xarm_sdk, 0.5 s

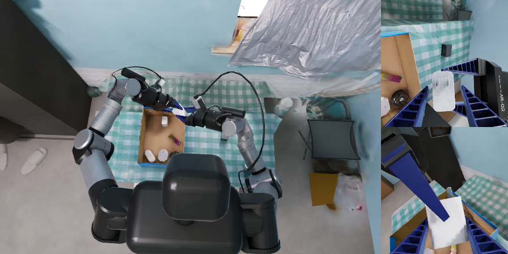R 448 48 255, 36 86 -36, 78 -50 -39, 55. L 455 63 265, 0 -71 -71, -1 -71 71, 54. Camera 27 -12 1341, 30 1 -95, 3 -100 0
right.set_servo_cartesian([448.2, 48.0, 254.6, -133.0, -57.7, 15.2])
right.set_gripper_position(453)
left.set_servo_cartesian([455.1, 62.6, 265.1, 135.0, -0.5, -0.3])
left.set_gripper_position(441)

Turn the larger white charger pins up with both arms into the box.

right.set_servo_cartesian([448.5, 47.7, 254.9, -133.1, -57.7, 15.3])
right.set_gripper_position(116)
left.set_servo_cartesian([454.5, 59.3, 260.9, 134.9, -0.2, -0.2])
left.set_gripper_position(0)
